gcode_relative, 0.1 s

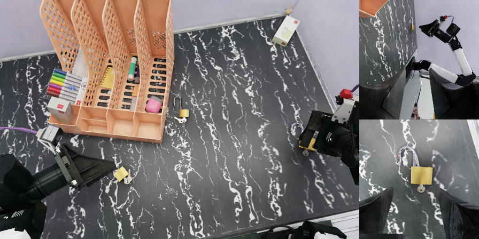R 253 -412 85, 52 -24 -82, -45 -89 -3, 71. L 276 144 178, 38 -91 -18, -4 -21 98, 36. Camera 146 -3 753, 34 -6 -94, -20 -98 -1

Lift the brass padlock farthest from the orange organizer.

T1 G91 G1 X0.0 Y-0.1 Z-0.8 A0.1 B0.0 C0.1 S70.5
T2 G91 G1 X-1.1 Y-1.1 Z-0.8 A0.0 B0.0 C0.0 S35.6
